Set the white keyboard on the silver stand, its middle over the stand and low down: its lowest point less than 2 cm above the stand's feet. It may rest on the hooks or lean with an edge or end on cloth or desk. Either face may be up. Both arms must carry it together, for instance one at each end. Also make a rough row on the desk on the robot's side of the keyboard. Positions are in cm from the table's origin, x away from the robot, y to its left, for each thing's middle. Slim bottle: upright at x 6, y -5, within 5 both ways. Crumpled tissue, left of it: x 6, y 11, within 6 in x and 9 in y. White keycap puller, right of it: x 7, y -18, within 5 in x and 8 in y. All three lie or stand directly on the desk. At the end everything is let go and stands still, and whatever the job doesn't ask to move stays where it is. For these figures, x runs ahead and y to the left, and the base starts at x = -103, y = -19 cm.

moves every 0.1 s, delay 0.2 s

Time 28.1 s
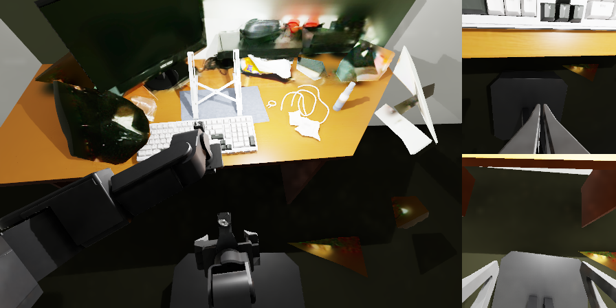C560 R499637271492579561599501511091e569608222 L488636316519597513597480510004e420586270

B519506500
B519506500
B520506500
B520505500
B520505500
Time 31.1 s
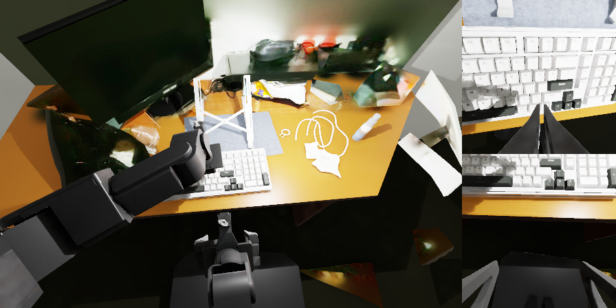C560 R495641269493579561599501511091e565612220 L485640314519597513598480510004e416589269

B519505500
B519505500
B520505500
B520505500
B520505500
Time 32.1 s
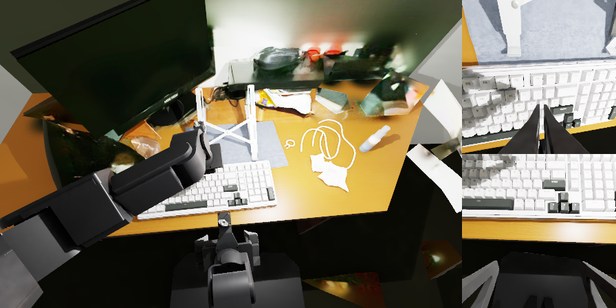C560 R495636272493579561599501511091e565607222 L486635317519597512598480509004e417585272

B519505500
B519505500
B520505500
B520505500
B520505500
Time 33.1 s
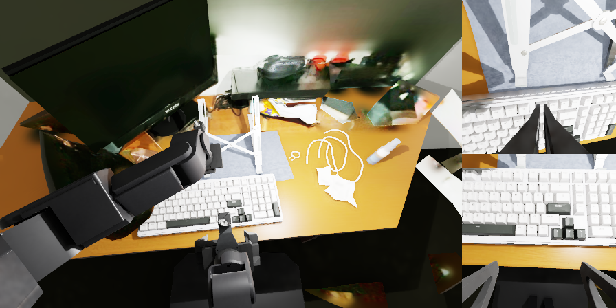C560 R497637270492579561599501511091e568609221 L487637315519597513597480510004e419586269

hold
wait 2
R503505504501501500500 L504504507500500499500
R506511507 L508509513
R506517506 L507515510
R505518504 L506518503499500498500
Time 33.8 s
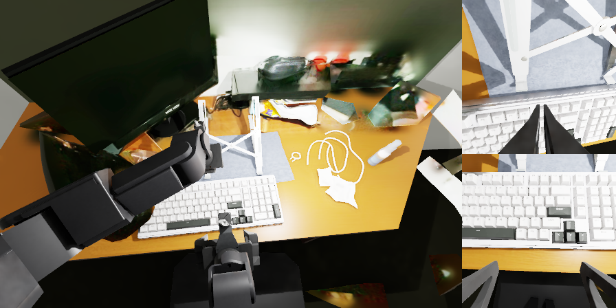C560 R493641273492579561599502511091e564611224 L484641320519597513598480509004e416589273

R506520504e501499494 L502518500498500499500
R506520503e500499492 L500522496496499500500
R506520501 L504520496497499499500
R503519498 L504517496
R503514501 L503514495
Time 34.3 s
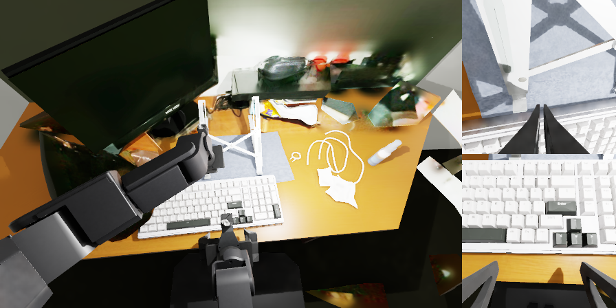C560 R495650275492578563599501511091e565611223 L485649323519597512598480509004e419591272

R502511502 L503512495
R500507503 L505508495
R499505504 L505505494
R499503505 L506503493
R499502506 L505502492
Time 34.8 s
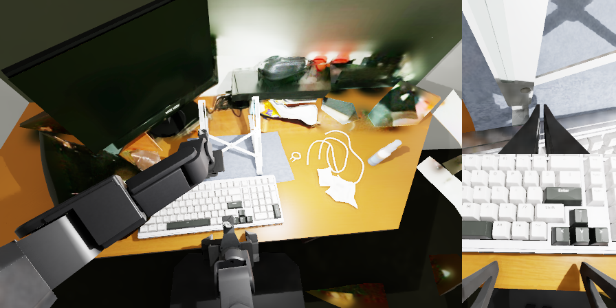C560 R495656276493578562599500511091e565611222 L484654322519597512597480510004e420592270

R499500507 L505501493497501499500
R499500507 L506500493496501498500
R500499509501501500500 L506501493497501498500
R500497512502502500500 L506502492497501499500
R500495516503502501500 L506505487496501499500
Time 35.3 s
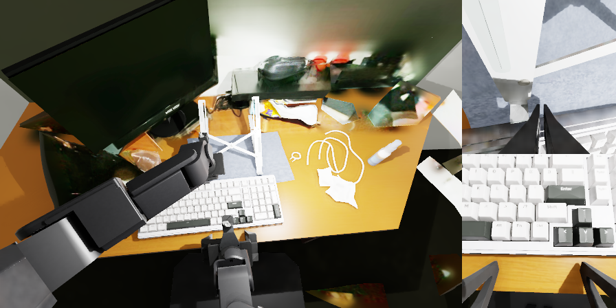C560 R495656276493578562599501510091e564611222 L485655320520598509597479510004e420593270

R501492519504501501500 L507507483496501499500
R501490519504501501500 L507509480495501498500
R501487523505502501500 L509511476494501498500
R501485526506502501500 L509512472493501498500
R501484528507502501500 L510513470493502498500
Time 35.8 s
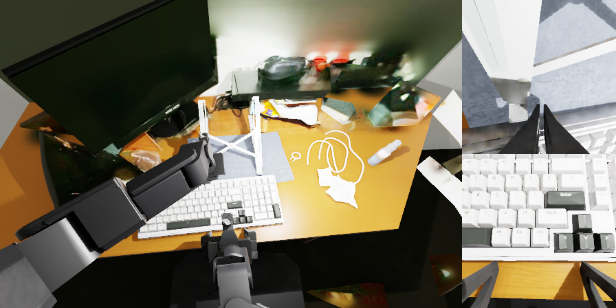C560 R495656278493578563600501510091e563611222 L485655319521598508597479510004e420593270

R501482531507502501500 L510514468492502498500
R501480533508502502500 L511515466492503498500
R501479535509502502500 L512516464491503498500
R501477537510503502500 L512517461491503498500
R502476539510503502500 L512518460490503498500
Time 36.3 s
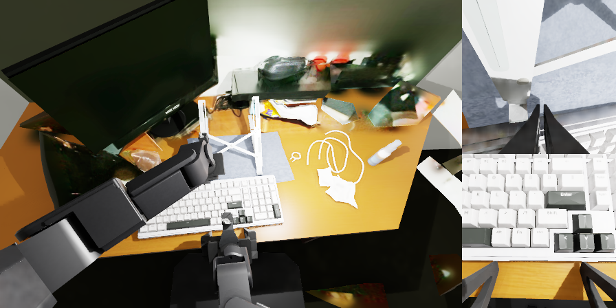C560 R495656278493578562600501510091e563611223 L485655319521597508597478510004e420593269

R501476538510503502500 L512518460490503498500
R501476539510503502500 L512518460490503498500
R501476538510503502500 L512518460490503498500
R501476539510503502500 L512518460490503499500
R501476538510503502500 L512518460490503499500
R501476538510503502500 L513517460491503498500e506511483
R501476538510503502500 L512517460491503498500e506511483
R501476538510503502500 L512518460490503498500
R501476538510503502500 L512518460490503499500
R501476538510503502500 L512518460490503499500
R500470542512503503500 L514513460488505498500
R498463545514503504500 L516508460485506497500
R498461546514503504500 L516506460485506497500
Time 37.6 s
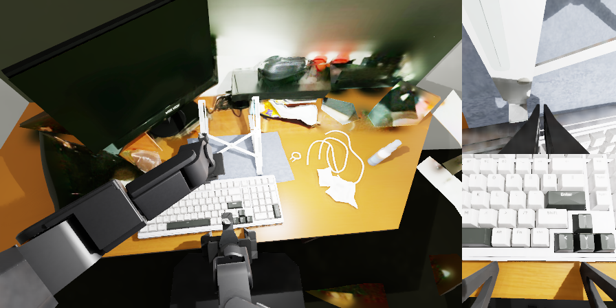C560 R495656278493578562600501510091e564611223 L485655319521597508597478511004e420594269

R498459548515503505500 L516507461488506497500
R500459548515503505500 L518508462490506498500
R501459548515503505500 L519508462490506498500
R509459549515504505500 L528509463490506497500
R517459550515504505500 L537508464491506497500
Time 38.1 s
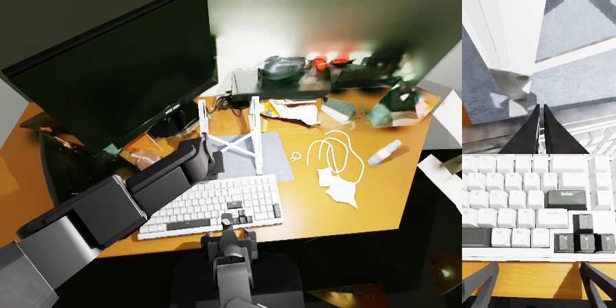C560 R495656278493578563599500511091e565611223 L485653318521598502597479511004e421593271

R526460550514505505500 L546509465490507497500
R529460551514505505500 L549509465490507497500
R518459550514505505500 L538509465490506497500
R515459548514505506500 L536509463490507497500
R514458547514504506500 L534510462489506498500
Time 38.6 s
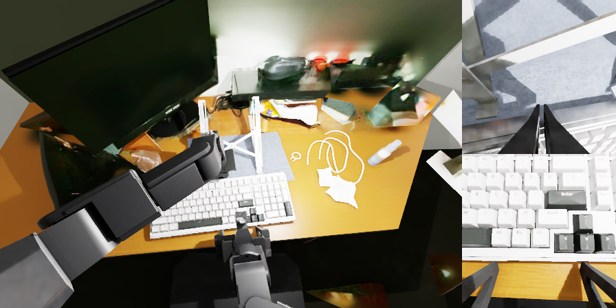C560 R505655279493577564599499511091e573609222 L495652320523597501597477511004e428593274

R515458547515505505500 L535509462489506498500
R513457548515505505500e508497510 L533506462489507497500
R509457547515505506500 L529506462488508497500
R509457547515505506500 L529506462489507497500
R507458546515505505500 L527504463488507497500
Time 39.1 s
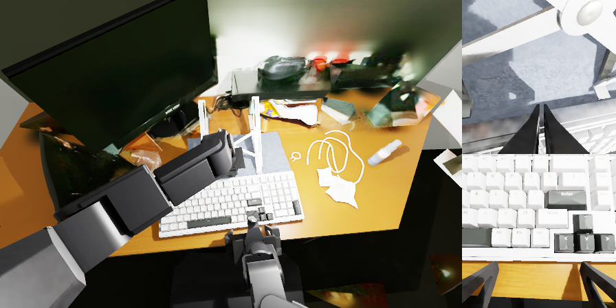C560 R510654279492577564599500512091e579608221 L500652319522597496597478511004e432592278

R504460544514505505500 L524503463486508497500e510497506
R502460542514505505500 L522502465486508497500e508495509
R501460542514504505500 L518501468488508499500
R500460540514503505500 L515502468488507498500
R500462539514503505500 L516504469490506498500
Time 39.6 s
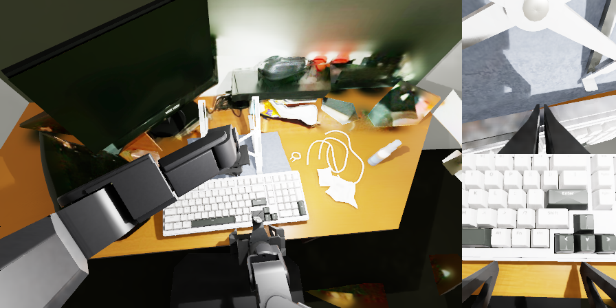C560 R512654279493576565599500510091e580607220 L503649319523596487597478509004e434589282

R500463539514503505500 L515506468492505498500
R500463539513504505500 L515507469493505498500
R500464539512504505500 L516507469493505498500
R499464539512503505500 L516507469493505498500
R499464539512503505500 L516507469493505498500
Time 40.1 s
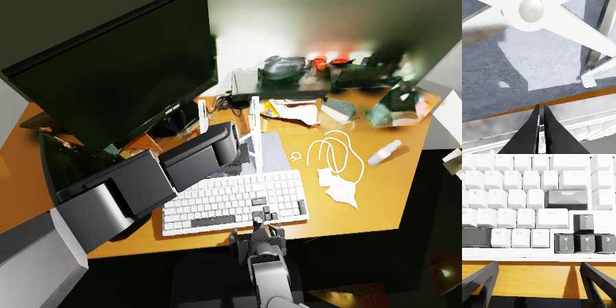C560 R512653280493575566599500511091e580607220 L503648319523596484597478509004e434588284

R500464539512504505500 L516507469493505498500
R500464539512504505500 L516507469493505498500
R500460539514504505500 L516500468494506498500
R500457539515504505500 L517493468494506498500
R501454540517504505500 L518487470496507497500
R501454541518503505500 L518486472497508497500
R502455542519503505500 L517487473498508498500e500491509
R502456543519503506500 L517487475498508498500e501488512
R504455547518504506500 L518487481499510499500
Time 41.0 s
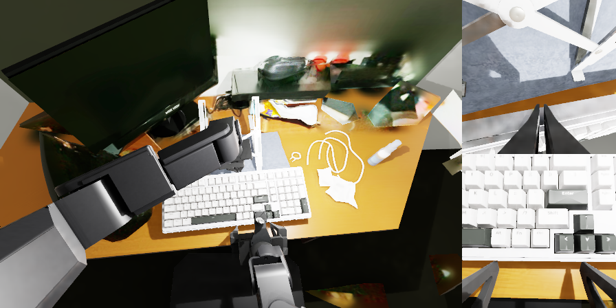C560 R513650281493570571600500510091e581607219 L504642320523597488597478509004e434585287

R507456549516505506500 L522490484499509498500
R510455553516505505500 L525490488499508498500
R513454557516505504500 L528488493500508498500
R512453559516505504500 L527488495500507498500
R509453557515505504500 L523491495499506499500e515490512
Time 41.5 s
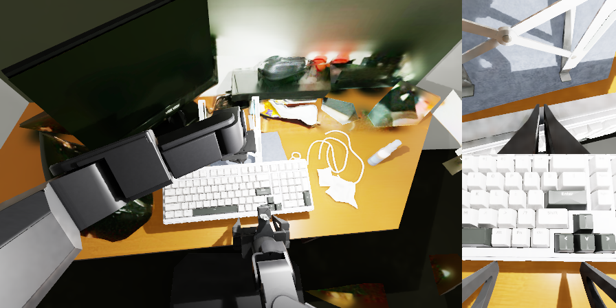C560 R515646288493563577600501508091e582607220 L507635326521598495598479502004e434579293

R506454556514505504500 L520496495498506499500e513490511
R505454558515504504500 L518497497498507499500
R505455560515504505500 L519499499497506499500
R505457561514505504500e493501527 L519501500496505499500
R504457561514505503500e491501528 L519502501496505499500
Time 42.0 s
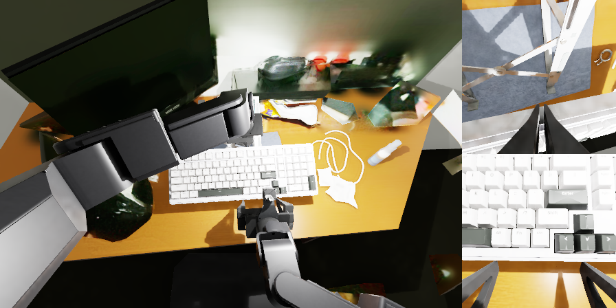C560 R517642298494560580600502506091e583607226 L510629336520598502598480498005e438572299

R502456560515505504500 L516502501495505499500
R493456558514503504500 L505503499495503499500
R486456555513502504500 L497504497496502499500
R478457551513501504500 L488507494495501499500
R474457547514500504500 L483509491494500499500
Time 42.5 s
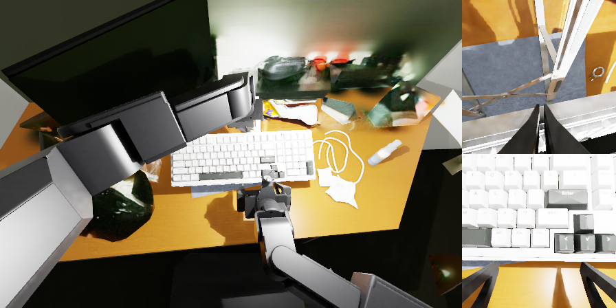C560 R516641309496559581600501505091e579607233 L509627346520598504598480496005e439568303

R476457543513500504500 L485510488493501499500
R482457540513501504500 L492510485493502499500
R486457540513501504500 L496510485494502499500
R487457540513501504500 L498510485494502499500
R487457540513501504500 L498511485494502499500e495499499
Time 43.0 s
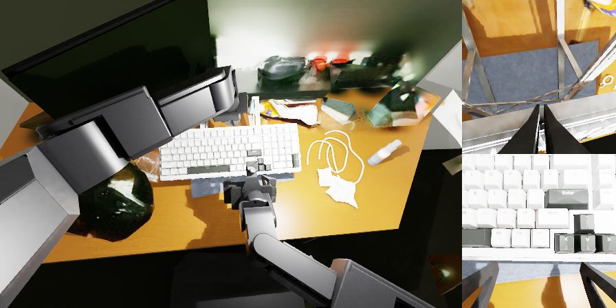C560 R508642314493558581600502507091e573609238 L500627351519598505598481498005e434566302

R488457539513501504500 L499511484494502498500e496499499
R488456538513501504500 L499511484495503500500
R488457536513501504500 L499513483494503500500
R488457536513501504500 L500513483494503500500
R488456536512501505500 L499513483494502500500
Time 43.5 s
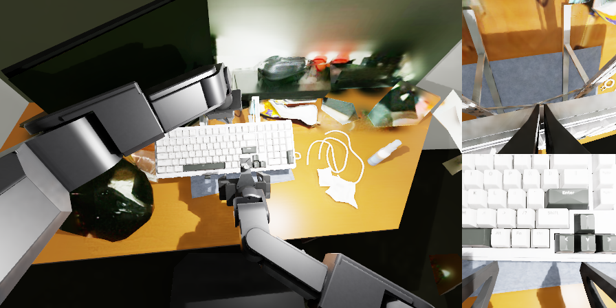C560 R505642316493558582600501508091e570609240 L497627353521598505598479499005e431565303

R490455536512501505500 L502512482494502500500
R492455535512501505500 L504511481494503500500
R493455534512501505500 L506511480494503500500
R494455534512501505500 L506511479494503500500
R494455533512502505500 L506511479494503500500
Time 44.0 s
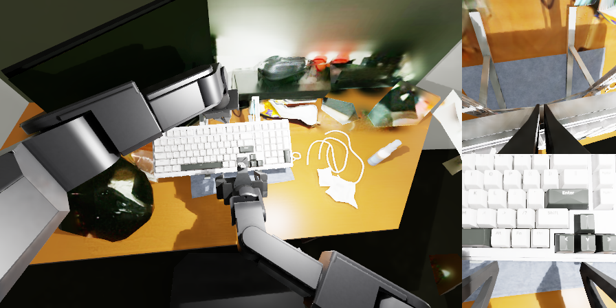C560 R503643317493557582600501508091e568609241 L495627354520598506598480500005e431564303

R494455533512502505500 L507511479494503499500
R493455533512501505500 L507511479494504499500
R494455533512501505500 L507511479494503500500
R494455533512501505500 L506511479494503500500
R494455534512502505500 L507511479494504499500
R494455534512502505500 L507511479494504499500
R494455533512501505500 L507511479494503500500
R494455533512501505500 L506511479494503500500
R493458535513501505500 L507513480495503500500
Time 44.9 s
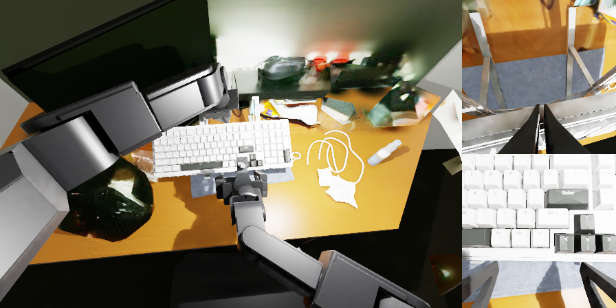C560 R503642317493557582600501508091e568609241 L495627354520598506598480500005e430564302

R492461537514502505500 L507515480496504500500
R492465538514502505500 L507516481498504500500
R491467537514501505500 L506517481499503500500
R492469535514501505500 L506517479500503500500
R492471533513501505500 L506517478500503500500
R492474530512502504500 L506517477501503500500
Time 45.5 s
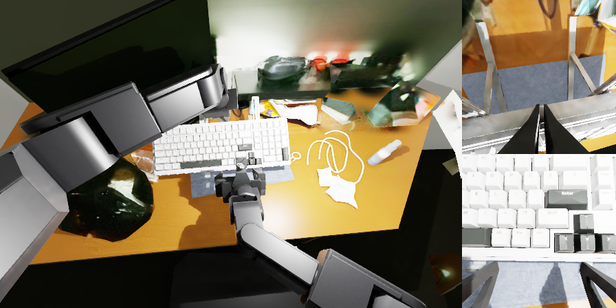C560 R502645320492551586600501509091e566609241 L494628356519597513598481499005e430565302

R492476528512502504500 L506517477501503500500
R493478523511501504500 L506517476500503500500
R493478520510501504500 L505516476500503500500
R494481516508501504500 L505516477499503500500
R493483513506501504500 L504515479499502500500
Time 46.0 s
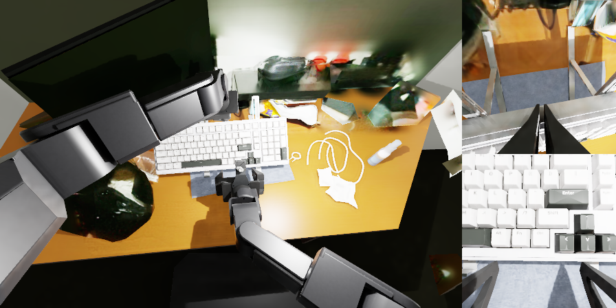C560 R502649323492545589600500509091e565610240 L494628356518596523598482497005e429567300

R495485511504501503500 L503514483
R496490507502501502500 L502514484497502500500
R497493504 L501512487497502500500
R498497500501501502500 L500511489
R498499497499501502500 L499507493498500501500
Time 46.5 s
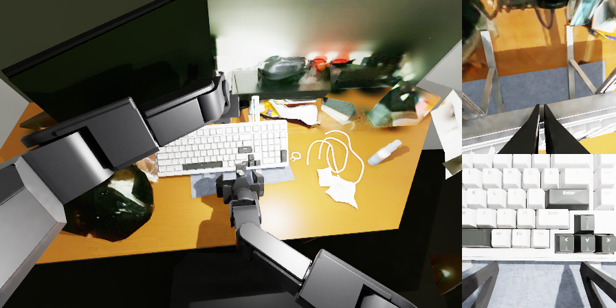C560 R503651322493544589600500508091e564610239 L495629355518595525598482496005e428569299

R499502495499500501500 L499503497500500501500
R499502493499500501500 L500500499
R501505489498501500500 L501499499
R501501488 L500496501
R499496490 L500495502
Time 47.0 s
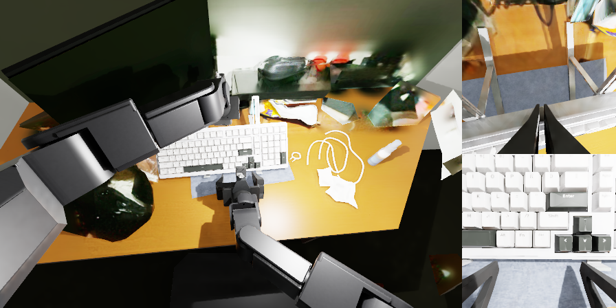C560 R503653319493545589600500508091e564610237 L495629354518595525598482496005e428569299

R499490490 L500494501
R498487489 L500490502
R498486485 L501485499
R501486485 L501482495
R502484482 L502477489
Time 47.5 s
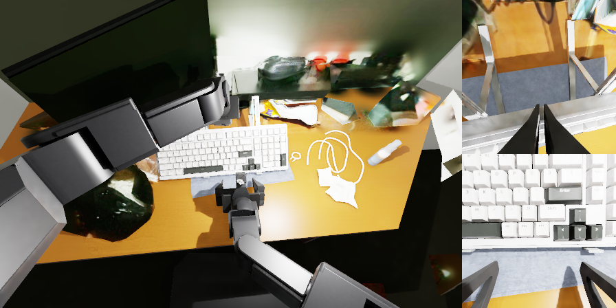C560 R502650314494546588600500506091e565611233 L495628354518596523598483497005e428569299

R501480479 L500474486
R499484486 L500480493503502500500e492497499
R499491494 L501489499503502500500e496499498
R501495501 L500497498
R501496501 L500496499
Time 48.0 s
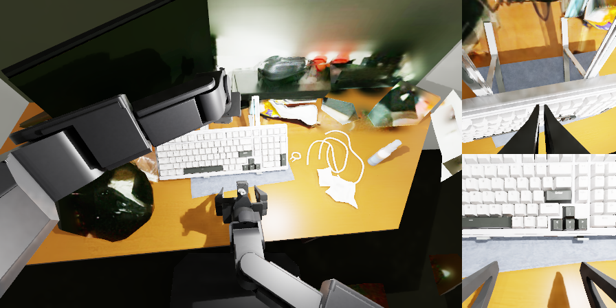C560 R503646307494546588600501507091e567611229 L495621350517596524599484496005e426567299

R501496501 L501496499
R501496501 L500496500
R501496501 L500496500
R501496501 L500497499
R501496501 L500497499
R501496501 L500497499
R501497501 L500496500
R500498501 L500497500
L500497500
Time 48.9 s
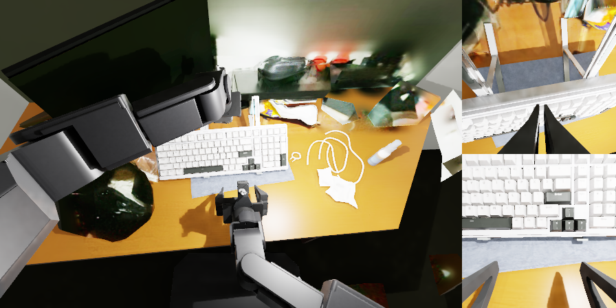C560 R503645307494546589600501507091e568610229 L495621349517595524599484495005e426567299

L499498500
L499497500
L499498500
L499497500
L499497500
L499497500
L499498500
L499498500
L499498500
L499498501
L499498501
L499498500
R515496501499499500466 L494492492
R529494503498499500466 L489485484
R542491505499500500481 L487481479
R528493505 L493487487
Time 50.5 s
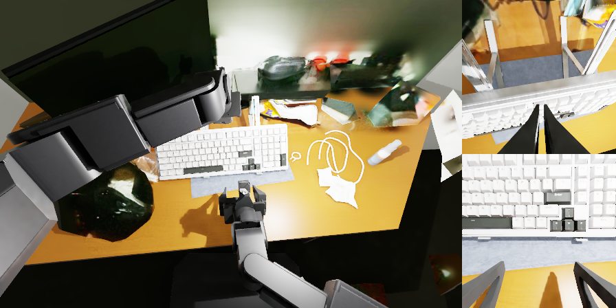C560 R507644307492547588600501509057e572610229 L494618346517596524598483497005e424566299

R526490506 L493491485502502500500
R530492505499500501500 L488493480503501501500
R541490506499500499500 L482491476503501501500
R533495504 L489497481
R526493503499501500500 L490501480502502501500
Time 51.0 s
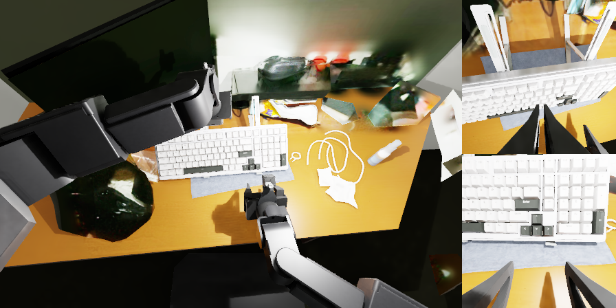C560 R522641309490549587599500511057e586605229 L487611340517594529599483497005e416565296

R527493502498500502500 L486502478504501501500
R540489505e530484490 L479503472504501502500
R534494505e521488491 L487503479
R527494503498501500500 L490502480502501501500e488508485
R528493502 L486502480504500501500e485510481
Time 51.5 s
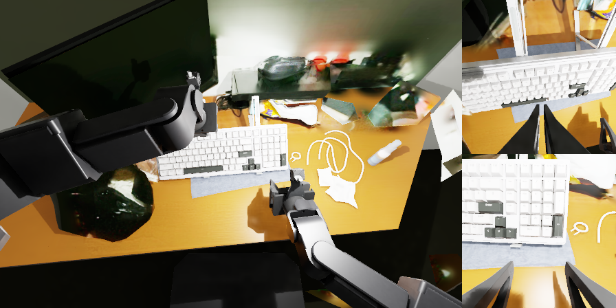C560 R537639311491550586599499511057e599599227 L480611331515593534599486496005e407566290

R543488506 L480508470502500500500
R532493504 L485503482
R526493503499501499500 L487500483502500501500
R527492503498500501500 L485500482505500501500
R541489505499500499500 L479504474504500501500
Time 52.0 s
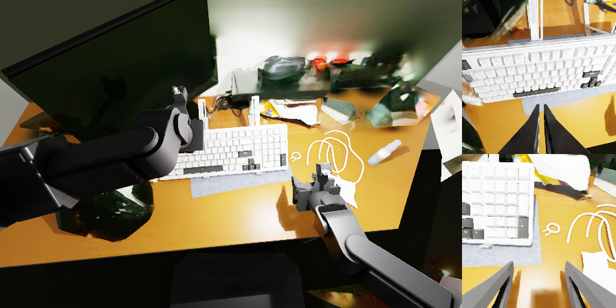C560 R548637312489552584599501513057e610592226 L474611325513590542599487497005e401569283

R533492504 L486507477
R528493503e514485491 L489503480502501501500e489508479
R528493502499500502500e515483490 L485500481506501502500e486509474
R540492504498501500500 L479509469501500501500
R533491505500501497500 L485503482
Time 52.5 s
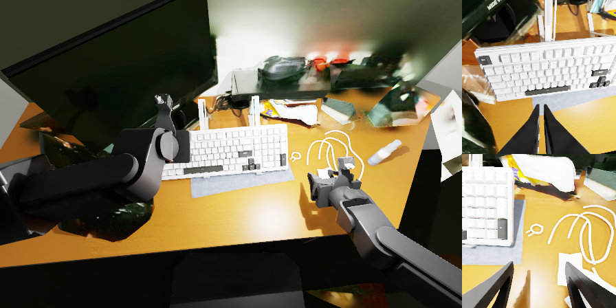C560 R561635313486555583599503514057e619584224 L465612316510586550599490496005e395570274

R529492505 L487498486503499500500
R529494503499500501500 L485497485506499501500
R542494503498500498500 L478503474504499502500
R536494505499501496500 L486503482e488505469
R533497504499502498500 L487501482502500500500e489505467
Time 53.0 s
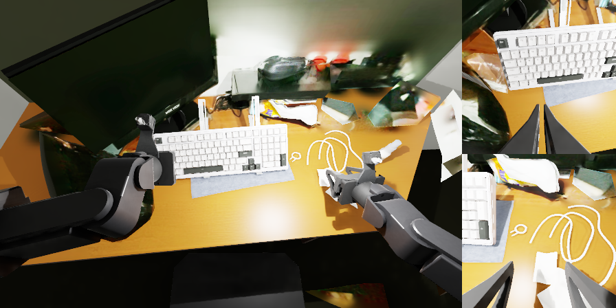C560 R576630315485555582599503517057e627574223 L457613308507582557600493497005e388572262

R533497503498501500500 L484501482504499500500
R546496504498501497500 L478503475503499501500
R538496505499502496500 L485500485e489497472
R535497503499502497500e507485495 L486501483502499501500
R534497502498501500500e508483495 L484498484506499501500
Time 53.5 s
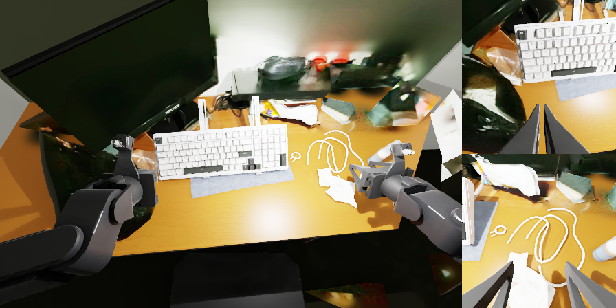C560 R591627318486557581599500517057e634563223 L449614300506579562600495497005e381572247

R547496504498503498500 L478502474504499502500
R538495505499502496500 L485501483
R536496504499502498500 L487501484501500501500
R533497503498501500500 L485499485504500500500
R543497503498502497500 L479502477502499502500e489483467
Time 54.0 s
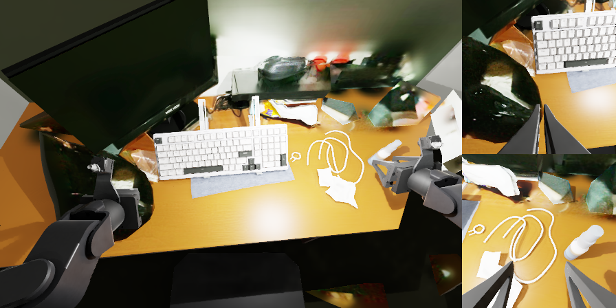C560 R601625319483558579598504519057e638555222 L443613294504571570600496498005e376568234

R539494505499502497500 L485501482502499502500e493488474
R528504505499502498500 L488499488503499501500
R519510505 L488499489502499501500
R518510507 L488500488501499501500
R511509507 L492500490501500500500
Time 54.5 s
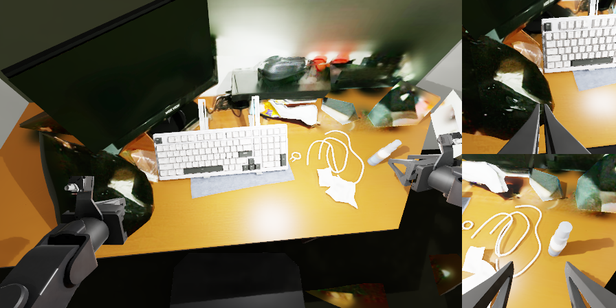C560 R614626320484561578598501519057e640550223 L435614287501567574600499500005e373562224

R508510504 L493499492
R507508503 L493499492501500501500
R508507504 L494499493
R508507505 L494501492500500501500
R507508504 L493499494e498493489
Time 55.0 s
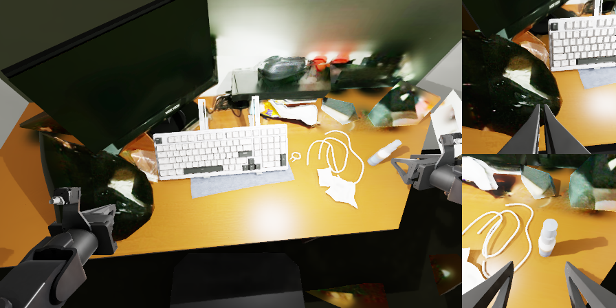C560 R618629322485561578598501519057e639552225 L432614283501565576600499500005e371558220

R505506502 L496500495e499496491
R503503501 L496501497
R502501502
R502501502
R502501502
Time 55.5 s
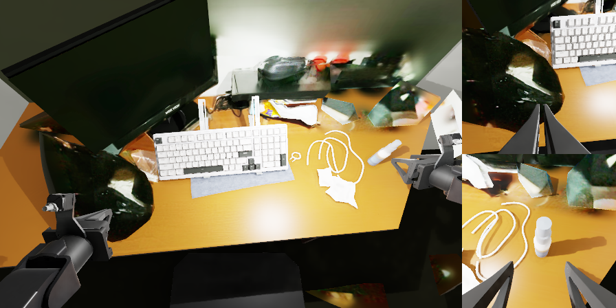C560 R619630323485561578598501518057e638553225 L431614282501564577600499500005e370557217

R502501502
R502502501
R501501501
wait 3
R499510511
R499519518
R499521520
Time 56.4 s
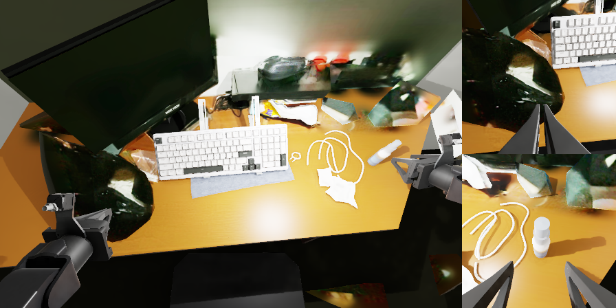C560 R619631324485561578598500519057e638555226 L431614282501564577600499500005e370557217

R503514508
R505510507
R503510507
R500511509
R499510506
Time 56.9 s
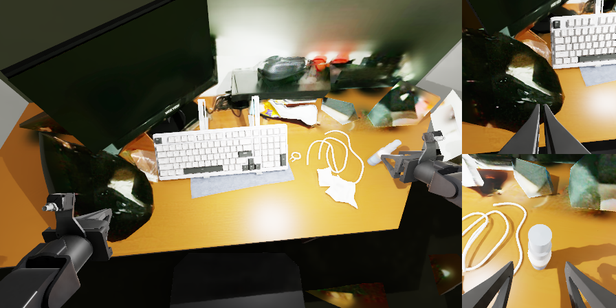C560 R619638331485560578598501518057e634563231 L431614282501564577600499500005e370557217

R501506504
R501504504
R500505504
R499506504
R499506504
